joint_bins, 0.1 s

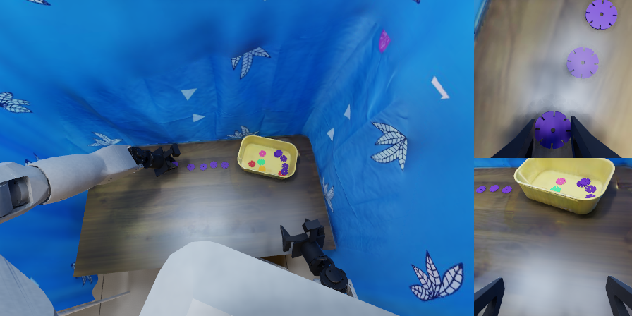R joints 37 -15 15 108 1 -14 16, 297 -71 162, 64 51 -57, 56 -82 -11, 88. L joints 7 59 -56 -68 33 0 20, 390 459 29, 37 -33 -87, -73 -68 -5, 30. Torso joints -47. Base. Head 20 66. Camera 137 78 968, 37 13 -92, 35 -94 0

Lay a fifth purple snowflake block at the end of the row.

128 128 128 128 128 128 128 255 128 125 128 130 128 127 129 71 128 128 128 128 128 128
